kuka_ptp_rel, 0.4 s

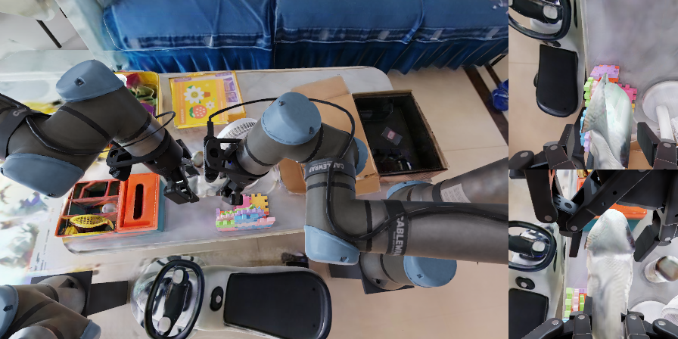R joints -13 -86 -114 -47 96 -12, 224 6 255, 0 41 -91, 100 -1 0, 26. L joints -121 -82 -112 -79 64 -122, 229 67 260, -24 -34 -91, 97 -2 -24, 68. Camera 33 -14 827, 37 -11 -92, -11 -99 7

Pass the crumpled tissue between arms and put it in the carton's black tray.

R: PTP_REL {A1 -0.26, A2 2.58, A3 -2.19, A4 -0.39, A5 -0.02, A6 -0.01}
R: GRIP(0.0)
L: PTP_REL {A1 4.90, A2 2.84, A3 2.68, A4 -7.24, A5 0.89, A6 5.41}
